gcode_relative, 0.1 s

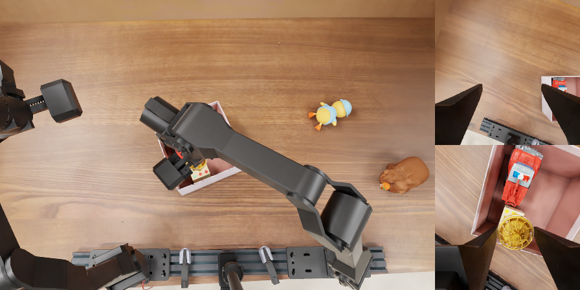R 248 97 136, 7 8 -99, 64 -77 -1, 46. L 282 370 311, 34 14 -93, 35 -94 -1, 85. Camera 71 51 787, 31 -1 -95, -3 -100 0

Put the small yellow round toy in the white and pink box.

T1 G91 G1 X-1.8 Y-0.6 Z-4.9 A0.0 B0.0 C0.3 S32.4
T2 G91 G1 X0.0 Y0.0 Z0.0 A0.0 B0.0 C0.0 S85.2
